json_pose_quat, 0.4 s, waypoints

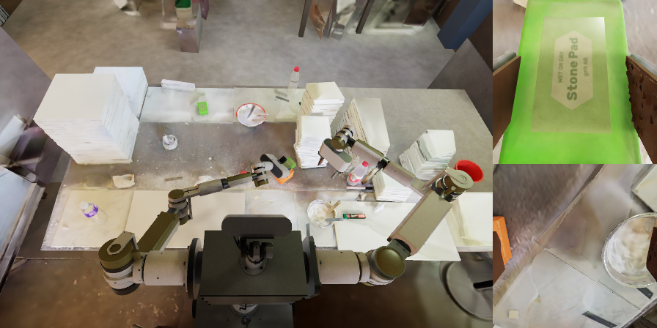R 510 -393 234, 0 0 -100, -79 -62 0, 83. L 595 -209 125, 44 -56 -71, -79 -62 0, 53. Camera -149 40 1368, 52 -3 -85, -1 -100 3
{"right": {"position": [0.510, -0.393, 0.234], "rotation": [0.000, -0.899, 0.437, 0.000], "gripper": 0.083}, "left": {"position": [0.595, -0.209, 0.125], "rotation": [0.167, 0.831, -0.403, 0.344], "gripper": 0.053}}

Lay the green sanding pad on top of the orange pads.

{"right": {"position": [0.511, -0.393, 0.234], "rotation": [0.002, -0.899, 0.437, -0.002], "gripper": 0.082}, "left": {"position": [0.589, -0.219, 0.127], "rotation": [0.168, 0.829, -0.406, 0.345], "gripper": 0.012}}
